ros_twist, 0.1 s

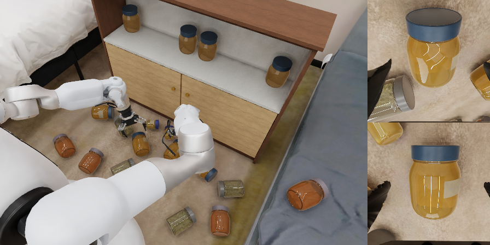R 587 -78 111, 10 17 -98, -1 -98 -18, 101. L 521 139 104, -5 -32 -95, 73 -65 18, 100. Camera 6 -415 1171, 53 29 -80, 51 -86 3

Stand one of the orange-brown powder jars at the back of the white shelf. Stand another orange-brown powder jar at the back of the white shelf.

right_twist: {linear: {x: -0.024, y: 0.015, z: -0.071}, angular: {x: 0.00, y: 0.00, z: 0.00}}
right_gripper: {position: 0.101}
left_twist: {linear: {x: -0.022, y: -0.035, z: -0.063}, angular: {x: 0.00, y: 0.00, z: 0.00}}
left_gripper: {position: 0.101}
